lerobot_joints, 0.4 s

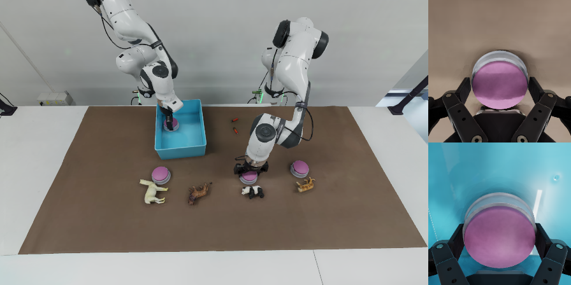R joints 50 -18 -23 -163 -14 146 -54, 303 -231 24, -1 -1 -100, 100 9 -1, 79. L joints -13 32 -15 -97 8 127 149, 619 165 17, -3 0 -100, -7 100 0, 88. Camera 1052 -27 891, -58 3 -81, 2 100 2
{"right_j1.pos": 49.6, "right_j2.pos": -17.9, "right_j3.pos": -22.6, "right_j4.pos": -163.4, "right_j5.pos": -13.8, "right_j6.pos": 145.5, "right_j7.pos": -53.7, "right_grip.pos": 91, "left_j1.pos": -12.8, "left_j2.pos": 32.0, "left_j3.pos": -14.7, "left_j4.pos": -97.4, "left_j5.pos": 8.4, "left_j6.pos": 126.8, "left_j7.pos": 148.8, "left_grip.pos": 100}

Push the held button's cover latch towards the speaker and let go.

{"right_j1.pos": 50.3, "right_j2.pos": -30.9, "right_j3.pos": -19.1, "right_j4.pos": -156.8, "right_j5.pos": -12.0, "right_j6.pos": 125.6, "right_j7.pos": -51.6, "right_grip.pos": 45, "left_j1.pos": -12.6, "left_j2.pos": 31.7, "left_j3.pos": -14.8, "left_j4.pos": -97.7, "left_j5.pos": 8.1, "left_j6.pos": 126.3, "left_j7.pos": 149.0, "left_grip.pos": 100}
